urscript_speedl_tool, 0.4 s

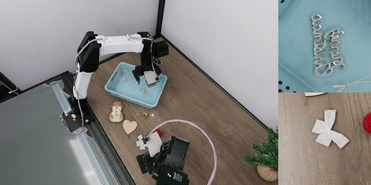R 51 674 151, -25 83 50, 90 2 43, 94. L 43 712 532, 3 99 -9, -93 0 -38, 91. Camera 832, 0 84 54, 100 0 0

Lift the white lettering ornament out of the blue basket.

speedl(in_tool([0.000, 0.000, 0.000, 0.00, 0.00, 0.00]), a=5) # right
rq_move(0) # right
speedl(in_tool([-0.007, 0.005, 0.110, -0.01, 0.00, -0.02]), a=5) # left
rq_move(46) # left
